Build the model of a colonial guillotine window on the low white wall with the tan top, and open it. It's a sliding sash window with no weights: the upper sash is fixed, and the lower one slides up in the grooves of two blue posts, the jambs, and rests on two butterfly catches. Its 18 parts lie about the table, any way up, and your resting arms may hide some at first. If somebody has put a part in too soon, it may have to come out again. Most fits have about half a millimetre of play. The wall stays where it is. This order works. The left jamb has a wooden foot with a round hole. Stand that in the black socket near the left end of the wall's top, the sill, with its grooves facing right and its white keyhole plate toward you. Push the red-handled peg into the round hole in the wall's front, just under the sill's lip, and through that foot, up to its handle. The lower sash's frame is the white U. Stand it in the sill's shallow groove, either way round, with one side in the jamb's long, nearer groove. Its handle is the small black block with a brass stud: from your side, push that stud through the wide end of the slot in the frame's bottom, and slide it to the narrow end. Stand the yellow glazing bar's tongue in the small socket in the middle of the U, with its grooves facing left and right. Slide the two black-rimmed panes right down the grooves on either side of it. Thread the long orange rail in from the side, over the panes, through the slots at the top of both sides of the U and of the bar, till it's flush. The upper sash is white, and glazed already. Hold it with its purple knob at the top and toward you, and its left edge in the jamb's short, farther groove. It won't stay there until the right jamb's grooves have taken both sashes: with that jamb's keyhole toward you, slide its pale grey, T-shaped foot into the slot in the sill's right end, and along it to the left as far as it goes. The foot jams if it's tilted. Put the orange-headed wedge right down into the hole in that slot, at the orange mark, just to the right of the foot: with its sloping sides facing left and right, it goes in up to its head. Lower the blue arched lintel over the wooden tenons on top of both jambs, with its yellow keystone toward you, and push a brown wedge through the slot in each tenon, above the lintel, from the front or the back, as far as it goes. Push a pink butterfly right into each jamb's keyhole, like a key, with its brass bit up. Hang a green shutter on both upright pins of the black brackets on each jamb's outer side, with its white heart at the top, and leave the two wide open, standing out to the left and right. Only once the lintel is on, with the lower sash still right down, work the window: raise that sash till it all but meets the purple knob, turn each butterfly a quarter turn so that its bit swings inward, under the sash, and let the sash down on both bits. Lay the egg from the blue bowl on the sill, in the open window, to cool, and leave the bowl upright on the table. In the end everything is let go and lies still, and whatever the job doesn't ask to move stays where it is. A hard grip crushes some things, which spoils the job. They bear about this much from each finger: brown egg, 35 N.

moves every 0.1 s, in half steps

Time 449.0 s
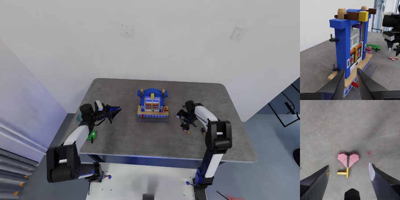C550 R570712361500600500565500576055 L454664367586515550550498414017

L486490493502510502500
L488490493502508502500
L488490493502508502500
L486490495502508502500
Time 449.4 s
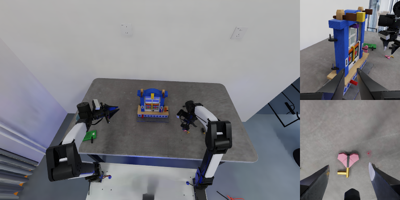C550 R570712361500600500565500576055 L451663367587515546547498412017

L488492495502508500500
L494494494
L498494496
L500492498
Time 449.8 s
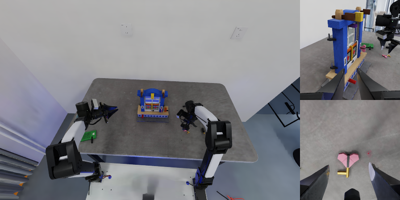C550 R570712361500600500565500576055 L450663366589515543544497410017

L500492498
L500492498
L500492498
L500494498
hold
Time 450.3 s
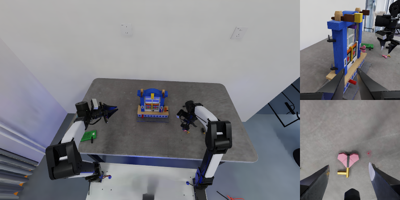C550 R570712361500600500565500576055 L450662366589515543544498410017

hold
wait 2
R500516500500502500500
R500528498500504500500
R500526498
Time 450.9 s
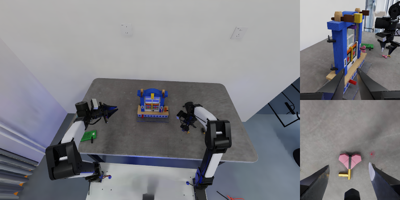C550 R570715360500600499566501575055 L450662366589515543544499410017

R500520502
R498520504502504500500
R498520502
R500518502
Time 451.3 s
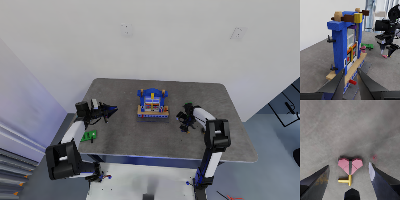C550 R570718360500600499567501574055 L450662366589515543544499410017

R500512502
R500512500
R500514500
R500516500
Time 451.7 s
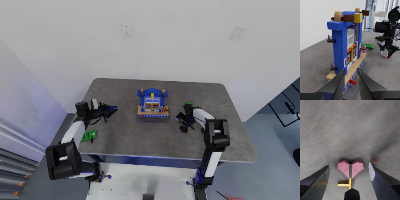C550 R570721360500600499567501574055 L450662366589515543544499410017

R500512502
R500506502
R500502502502500500460
R500502502502500500460
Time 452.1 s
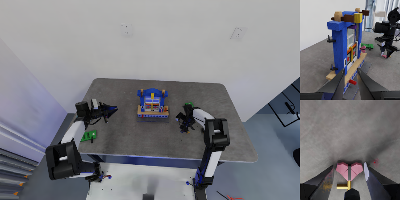C550 R570721360500600500567500574039 L450662366589515543544499410017

R500502500500500500460
R500502498500500500464
R500502498500500500464
R500502498498500500464
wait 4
R500480498 L522508495515500509506
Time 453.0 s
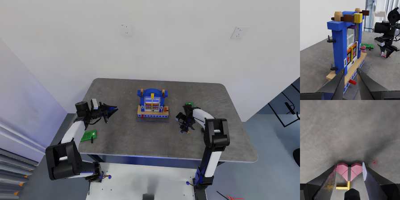C550 R570721360500600500567500574037 L450662366589515543544500410019

R500460498 L544518490527500519506
R484448499502486502490 L554520491535498522500
R470446500506474504490 L552520495535496524500
R460454498508462504490 L550516495537496524500
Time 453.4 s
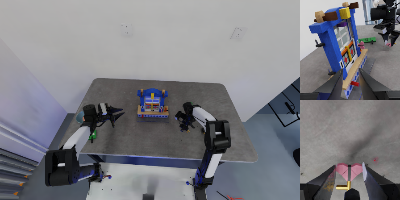C550 R566714360499600501560500580037 L461666362588518545541523412022

R458460496508458504490 L550518493537496524500
R458462498508458504490 L550518493537496522500
R458462498508458504490 L550518493537496522500
R458462498508456504490 L550516493537496522500
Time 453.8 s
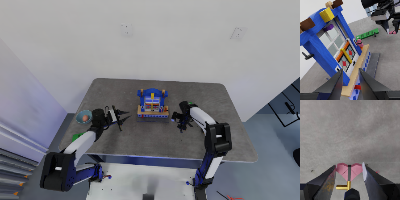C550 R559709359497600503541498591037 L470669360586519548536545418022

R456462498508456504490 L550516493537496522500
R456462496508456504490 L550516495537496522500
R456462496508456504490 L550516495539496522500
R458462496508456506490 L550514493539496522500
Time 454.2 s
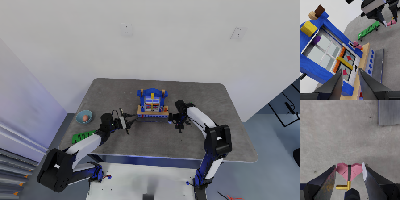C550 R550704358494600506511495599037 L482673357583520552526570433022

R458464496508458506490 L550516491537494522500
R456462496508458506490 L550514493537494522500
R456462496508456504490 L548514493537494522500
R456462494508456504490 L548514493537496522500
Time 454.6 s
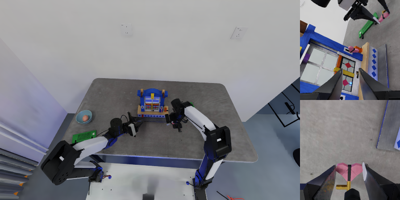C550 R542698357490599508485491599037 L493677354580520557514586451022

R458462494508456504490 L550516491537496522500
R458462494506456506490 L550512491539496520500
R458462494506456506490 L550510491539496520500
R456464492506456504490 L548510491539496520500
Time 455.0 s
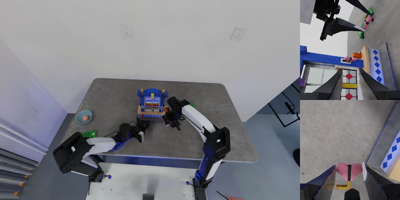C550 R534692356485599508460487591037 L503681351578518560500596472022

R455466490506456504490 L550508491537496520500
R460468492506460504490 L546508494535496518500
R468472494506466504490 L538506494531496514500
R474478493504472504490 L528504497525496511500
